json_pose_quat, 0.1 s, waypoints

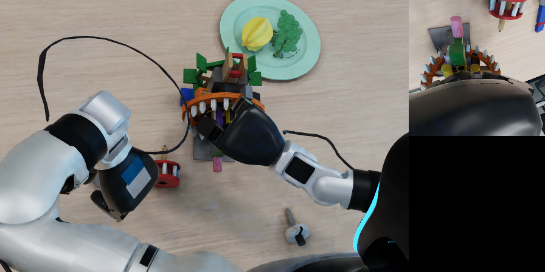R 300 51 129, 53 25 -81, 3 95 31, 13, tips -32 75 131, -33 95 124, -59 42 53. L 195 256 115, 13 62 -77, -70 -49 -52, 15, tips 24 73 117, 24 95 119, 54 44 49. Camera 6 210 728, 41 -20 -89, -6 -98 19
{"right": {"position": [0.300, 0.051, 0.129], "rotation": [0.268, 0.057, 0.951, 0.146], "gripper": 0.013, "thumb": [-0.032, 0.075, 0.131], "index": [-0.033, 0.095, 0.124], "middle": [-0.059, 0.042, 0.053]}, "left": {"position": [0.195, 0.256, 0.115], "rotation": [0.330, -0.860, 0.382, 0.069], "gripper": 0.015, "thumb": [0.024, 0.073, 0.117], "index": [0.024, 0.095, 0.119], "middle": [0.054, 0.044, 0.049]}}

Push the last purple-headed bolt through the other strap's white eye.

{"right": {"rotation": [0.265, 0.059, 0.951, 0.145], "gripper": 0.000, "index": [-0.033, 0.096, 0.124]}, "left": {"position": [0.195, 0.256, 0.114], "rotation": [0.332, -0.859, 0.383, 0.067], "gripper": 0.019, "thumb": [0.023, 0.074, 0.117], "index": [0.023, 0.094, 0.119]}}
